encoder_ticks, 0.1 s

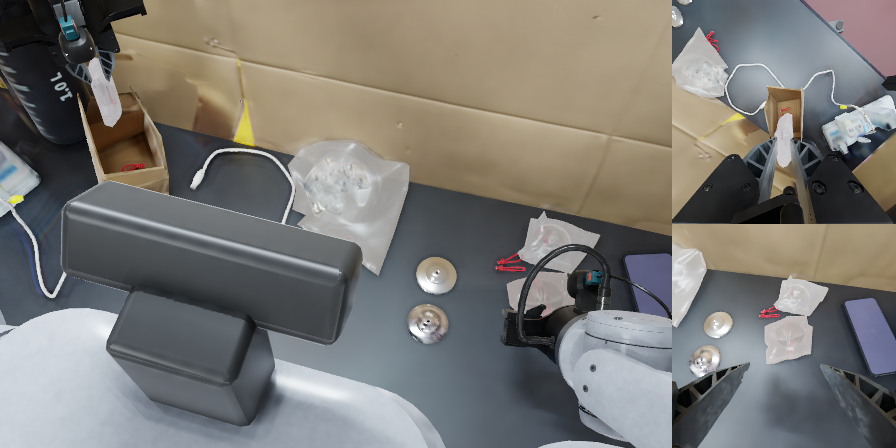R joints -50 -9 4 -127 93 15 -40, 321 -240 68, 49 8 -87, 17 -99 0, 82. L joints -56 -67 94 -98 -25 -35 -32, 399 324 246, 0 0 -100, -62 79 0, 13. Camera -33 -76 857, 46 13 -88, 27 -96 0
1474,1946,2091,609,3107,2222,1594,82,1415,1290,3119,931,1768,1644,1680,13

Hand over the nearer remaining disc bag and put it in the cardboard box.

1472,1941,2090,612,3105,2221,1592,83,1418,1290,3120,931,1770,1646,1681,0
